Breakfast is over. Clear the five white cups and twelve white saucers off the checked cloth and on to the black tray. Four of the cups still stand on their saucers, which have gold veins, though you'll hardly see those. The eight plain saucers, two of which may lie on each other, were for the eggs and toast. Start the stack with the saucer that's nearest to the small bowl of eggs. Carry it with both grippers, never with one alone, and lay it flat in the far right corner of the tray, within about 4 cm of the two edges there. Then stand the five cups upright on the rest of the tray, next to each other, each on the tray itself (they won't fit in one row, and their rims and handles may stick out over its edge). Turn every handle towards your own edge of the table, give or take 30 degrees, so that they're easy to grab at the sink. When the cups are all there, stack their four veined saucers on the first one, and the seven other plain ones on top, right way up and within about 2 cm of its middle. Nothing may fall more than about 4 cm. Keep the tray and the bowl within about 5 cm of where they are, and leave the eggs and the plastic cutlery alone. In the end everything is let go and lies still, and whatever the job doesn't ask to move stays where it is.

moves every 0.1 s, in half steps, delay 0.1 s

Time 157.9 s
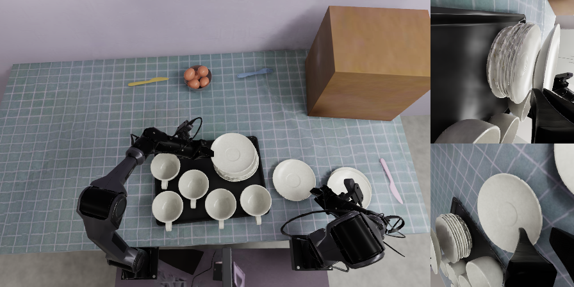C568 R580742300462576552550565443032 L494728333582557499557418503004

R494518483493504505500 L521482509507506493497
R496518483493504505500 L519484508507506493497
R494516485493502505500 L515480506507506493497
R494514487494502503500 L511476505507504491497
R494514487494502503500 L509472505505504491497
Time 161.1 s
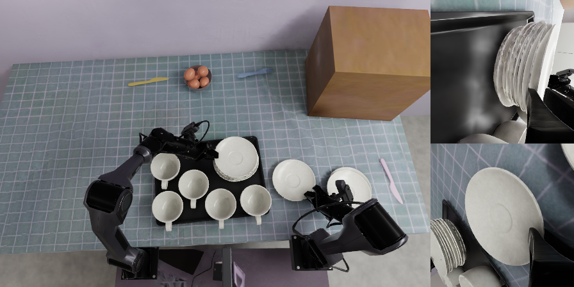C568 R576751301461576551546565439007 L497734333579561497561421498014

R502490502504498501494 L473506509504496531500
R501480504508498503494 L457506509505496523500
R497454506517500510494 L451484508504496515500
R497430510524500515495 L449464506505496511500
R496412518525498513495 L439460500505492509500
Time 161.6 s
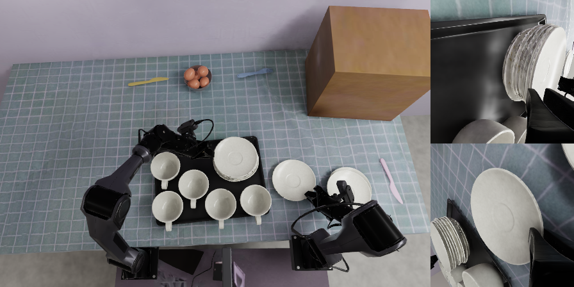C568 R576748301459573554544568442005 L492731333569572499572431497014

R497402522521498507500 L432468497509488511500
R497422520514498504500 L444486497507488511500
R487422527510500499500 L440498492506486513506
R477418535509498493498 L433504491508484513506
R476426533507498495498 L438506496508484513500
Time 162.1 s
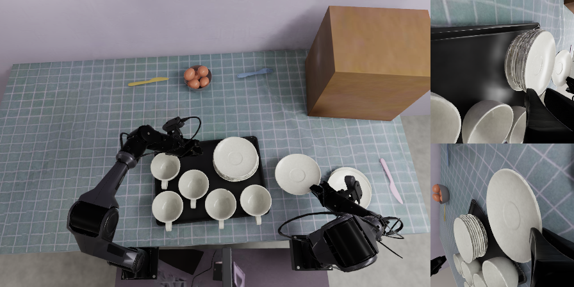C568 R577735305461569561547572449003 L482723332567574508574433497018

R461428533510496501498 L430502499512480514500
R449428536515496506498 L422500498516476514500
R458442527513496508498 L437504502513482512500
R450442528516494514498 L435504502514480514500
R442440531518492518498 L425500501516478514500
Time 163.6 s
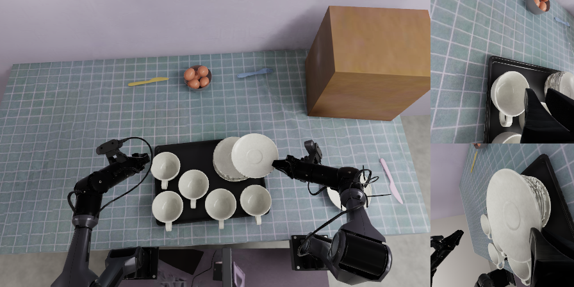C568 R541719321426555538550583477003 L437711325533573561586450513019

R452498532501486506498 L434496500512476516500
R460496527501490504498 L444500499510480513500
R467494524501492504498 L452500500509482511500
R471494521503494506498 L458502501507484511500
R475492519503494506498 L461502503507486511500
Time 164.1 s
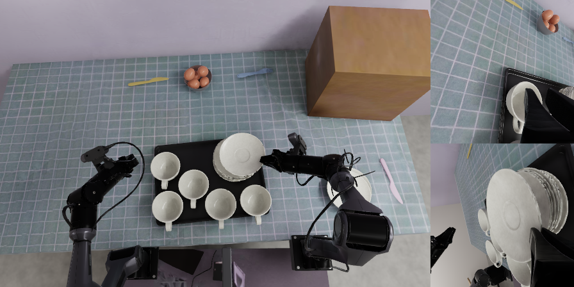C568 R533724325423557530553583480003 L428709324520569569587455520019

R478488517503494506498 L464502501505488511500
R482484516503496506498 L469504502505490509500
R482484514503496506498 L469504502505490507500
R482486514503496506498 L469504502505490509500
R482486514503496506498 L469502502505490509500
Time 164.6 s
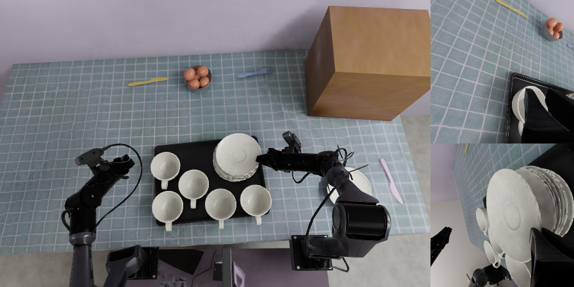C568 R531726327422557526554582481003 L424708323514568572587457523019

R484482512503498506498 L475502503503490506500
R489478511503500506498 L479506503501492506500
R491476511503500506498 L481506504501494506500
R491476511503500506498 L481506504501494504500
R491476509503500506498 L483506504501494504500
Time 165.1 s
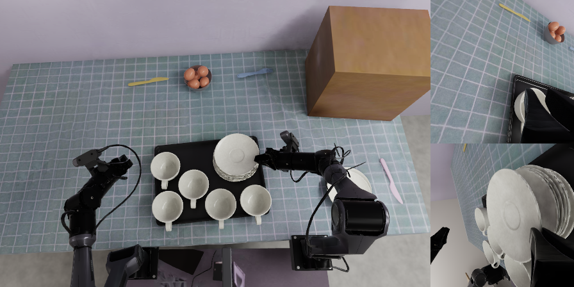C568 R530727327422557525554582482003 L422708323512567573588458524019

R491476509503500506498 L485506504501496504500
R493480505503500506498 L489506505
R494482501501500506498 L492504503
R494486499 L496504501
R496490499 L498504502
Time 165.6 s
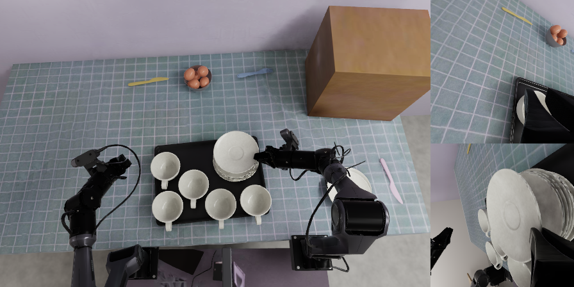C568 R529725329421556526553583482003 L421708324510566574588459525019

R498494500 L498504502
hold
hold
hold
hold
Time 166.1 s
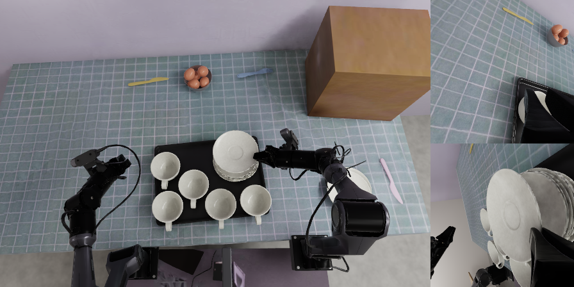C568 R528724329421555526552584482003 L420708324509567574588460525019

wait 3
R502508500
R502514502
R500526502
R500540500
R502546498
R502546498
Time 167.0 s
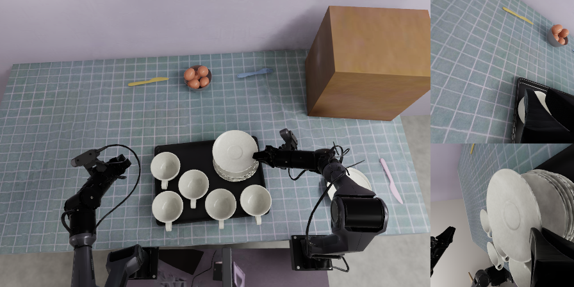C568 R528727329420553527551585483003 L420708324509567574588460525019

R502540498
R502534498
R504526497
R504520497
R503520492495498491514
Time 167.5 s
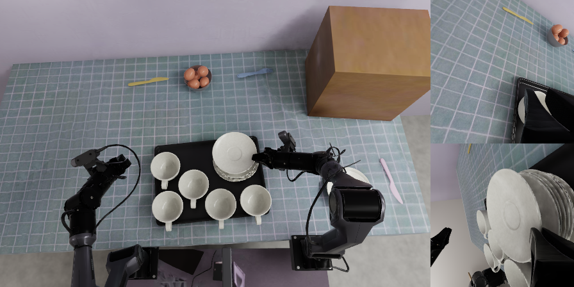C568 R528731330420553527550585484003 L420708324509567574588460525019

R503520492494498487512
R503520492489498478507
R505518493490498468500
R511516495491500463500
R519514496493502459500
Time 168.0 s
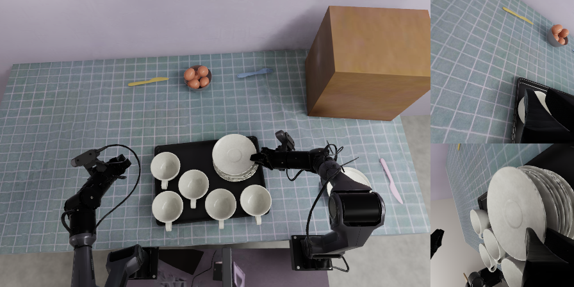C568 R527731329424561523558579481014 L420708324509567574588460525019

R535512494494502467500
R551510492497502475500
R556484491502502486500
R554458491503504490500
R561462478507508491519
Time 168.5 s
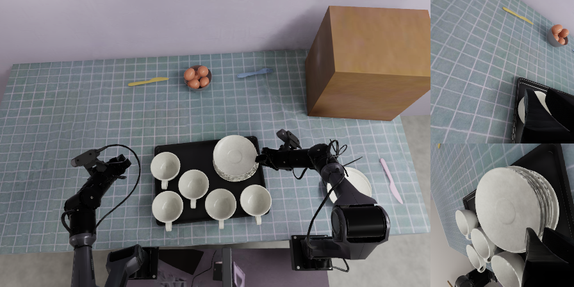C568 R533728327434572522569570479014 L420708324509567574588460525019

R573478469509512489519
R585496464514516486515
R587506463516518482507
R592506475519518480500
R594506488517518478500
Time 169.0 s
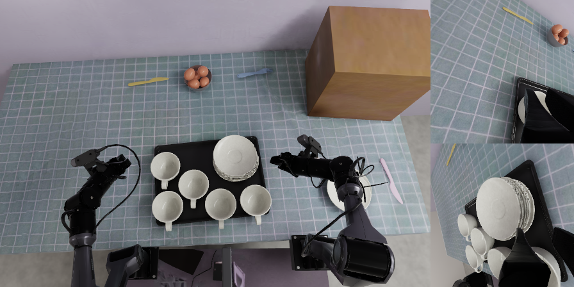C568 R546721322440571537570569480038 L420708324509567574588460525019

R595506496515518478500
R597508498513520477500
R598510494511522479500
R598512490509524479500
R597514482505526480500
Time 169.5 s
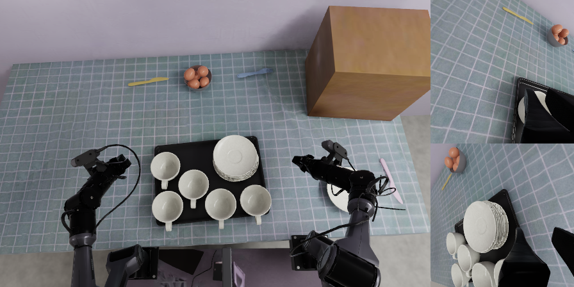C568 R564718322455571554574564478038 L420708324509567574588460525019

R596516476503528480500
R593518467500530482500
R589518463500530482500
R586520457498532484500
R585522450498534484500
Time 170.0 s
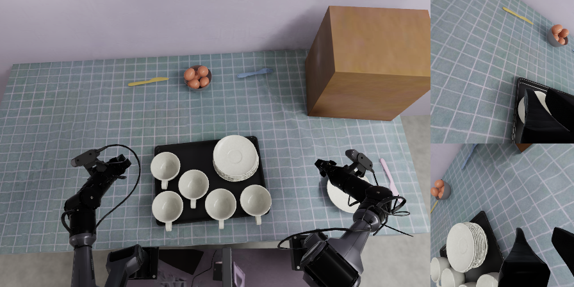C568 R583718318475572565574558465038 L420708324509567574588460525019

R581526446496536485500
R578526441494536487500
R575528437493538489500
R571530432493538491500
R564534427493540495500
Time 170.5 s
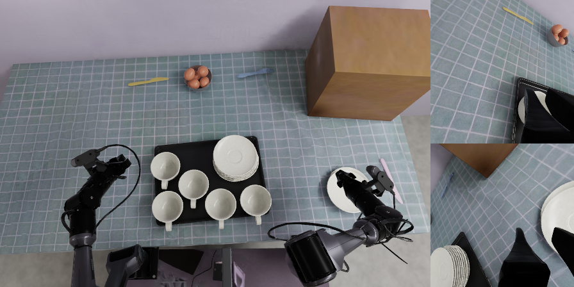C568 R598720308498572569567552447038 L420708324509567574588460525019

R560538425490540499500
R552544424491540505500
R546550421493540511500
R536556426495538522500
R527562429496534530500
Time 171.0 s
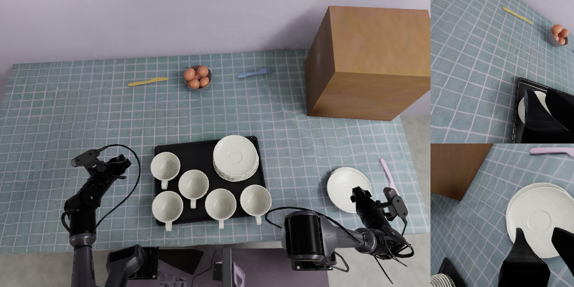C568 R610724295518573566548552429038 L420708324509567574588460525019

R516564441501528536500
R508562451503522539500
R500546468502512529500
R495544475503508527500
R495542479503506525500
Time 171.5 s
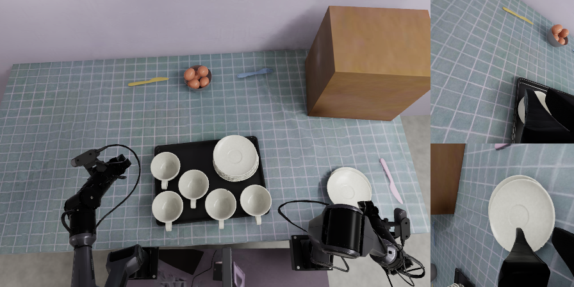C568 R614733286513574566522563426038 L420708324509567574588460525019

R497538479503506525500
R496534481501506520500
R496532481500504518500
R494532483500504518500
R494532483500502518500
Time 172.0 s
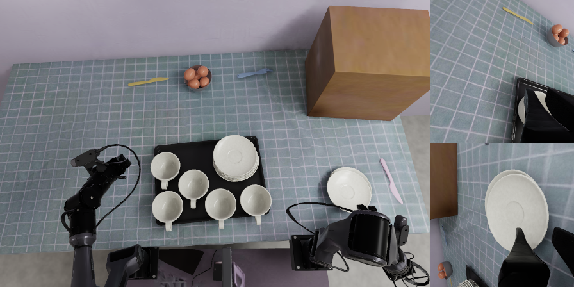C568 R614738285506572570509569428038 L420708324509567574588460525019

R494532483500502516500
R492532485500502516500
R492526487498502512500
R494520487497500508500
R493518489
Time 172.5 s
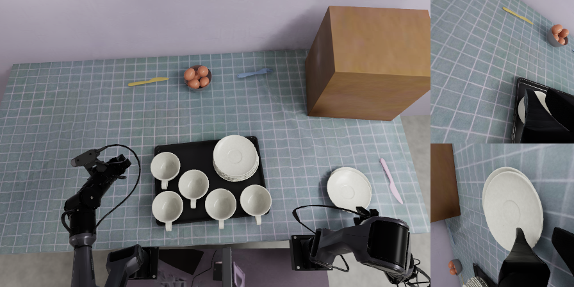C568 R614741284501569572501572431038 L420708324509567574588460525019

R493516489
R493516489
R493516489
R493514491
R497510494
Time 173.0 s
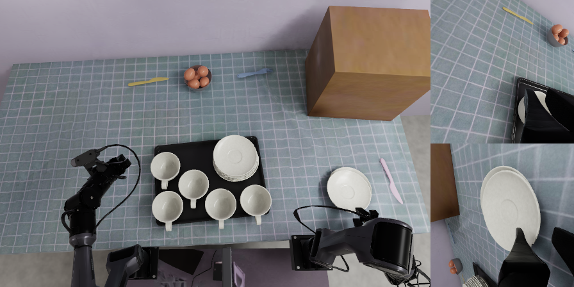C568 R614742283500570572500572430038 L420708324509567574588460525019

R496506498
R496504499
hold
hold
hold
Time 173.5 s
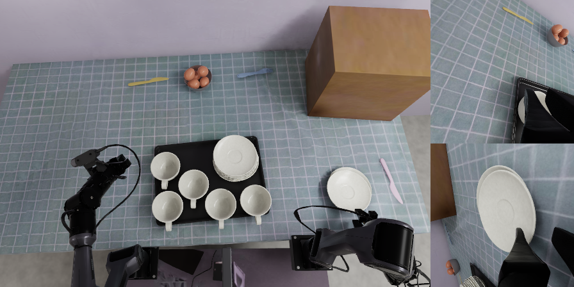C568 R613743282500571570501570429038 L420708324509567574588460525019

hold
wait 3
R503504504
R505508509
R506514519
R508518531
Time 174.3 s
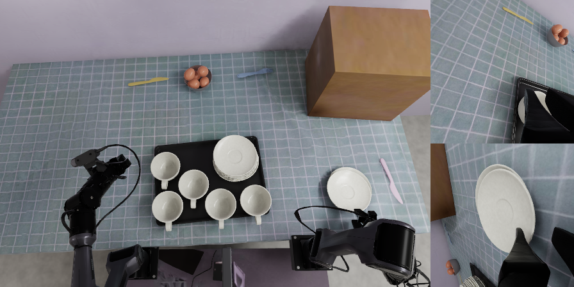C568 R613744283500571570500570429038 L420708324509567574588460525019

R508520535
R508522535
R504522529
R505522525
R504520517
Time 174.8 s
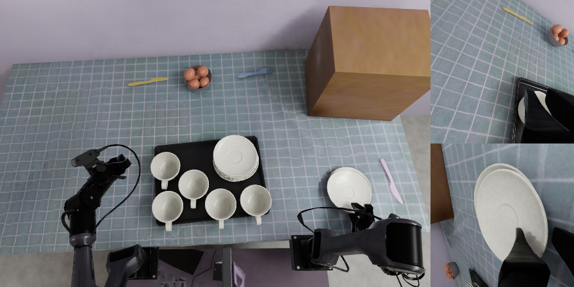C568 R614748288499571570500570429038 L420708324509567574588460525019

R505516511
R503510506500502498487
R501504506500500498487
R501502504500500500494
R501500504
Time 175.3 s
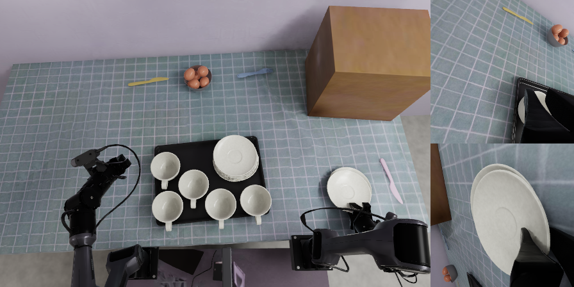C568 R614751290500571570500570429026 L420708324509567574588460525019

R501498504
R501498504
R502498502500500500474
R504498502500502500474
R504500501500502500488
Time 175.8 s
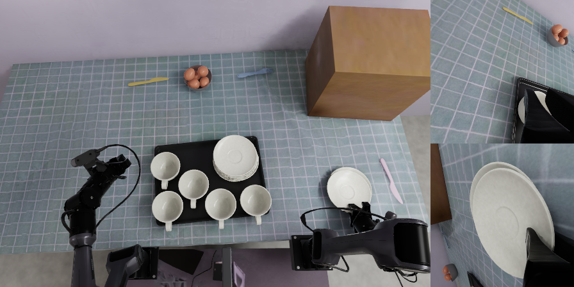C568 R614751291499571571500571429012 L420708324509567574588460525019

R504502497498502498490
R502502496498500498490
R502504496498500498490
R502502496
R502502496
R502502498
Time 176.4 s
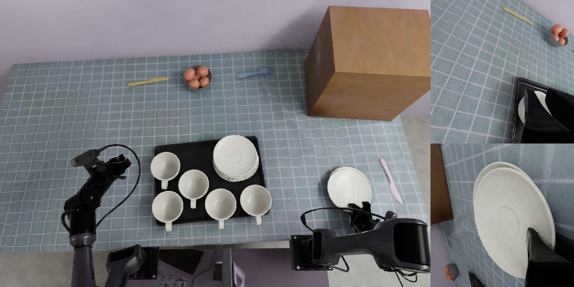C568 R614750291499570571500571430011 L420708324509567574588460525019

hold
R502492500500500500490
R502480500504502501490
R501454504512502500490
R501430510522502499490
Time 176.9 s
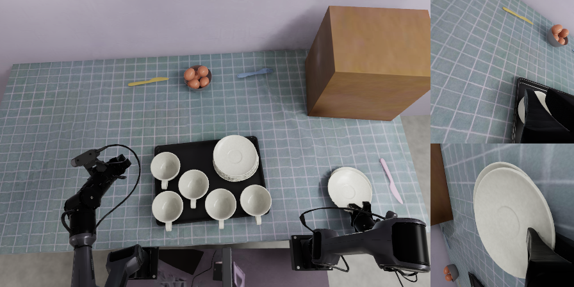C568 R614750290501571571500571429011 L420708324509567574588460525019

R490418533528492500491
R477418552528482502492
R463432570524472503493
R449436586524464505493
R440440589521462507493
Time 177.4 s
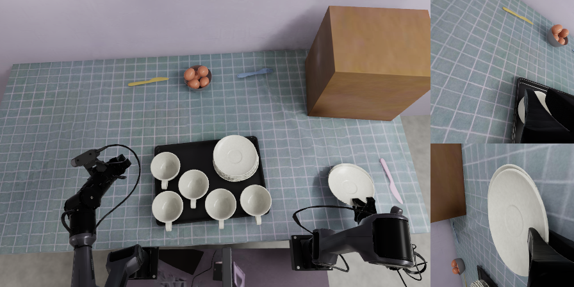C568 R613741295497566575506575434008 L420708324509567574588460525019

R439440587521464509493
R435440580521466509493
R432438578521466509493
R426438573519466508493
R423438569519466510493
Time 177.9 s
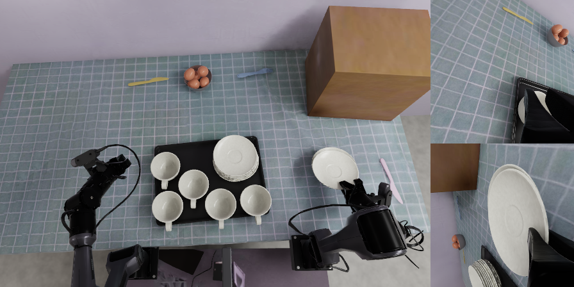C568 R602736309479564574520577439008 L420708324509567574588460525019

R418438562519466510493
R414436558519466512493
R409436549517466512493
R406436542517466512493
R403436534517468512493
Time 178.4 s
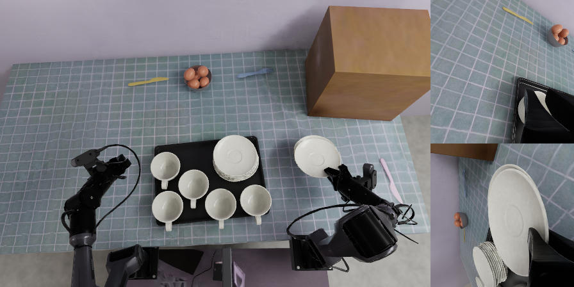C568 R588731318464562570531579446008 L420708324509567574588460525019

R402436528517470512493
R401436520516470514493
R398438511514470514493
R395440503512468514493
R394440497512468516493
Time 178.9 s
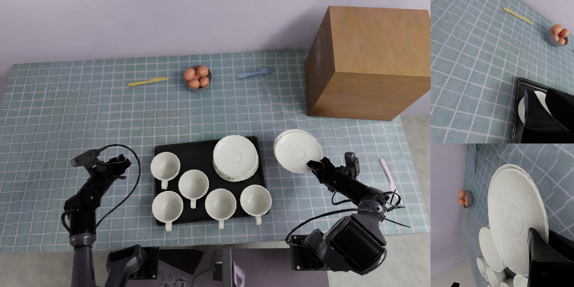C568 R572725322452559565539581456008 L420708324509567574588460525019

R392444492510466515493
R392448490510466515493
R392452494508462515493
R395456501506460515493
R401466516504462513493
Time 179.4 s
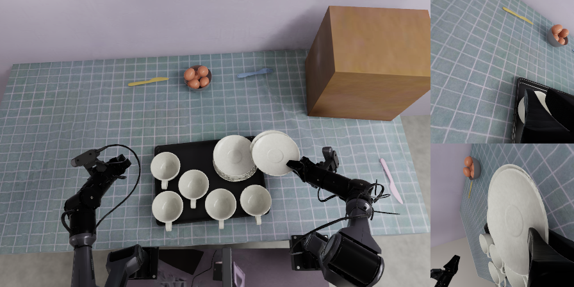C568 R554720321437557553546582467008 L420708324509567574588460525019

R408472527502464512493
R436476524503476510493
R443480523503478510493
R443484521503478510493
R443484519503478510493
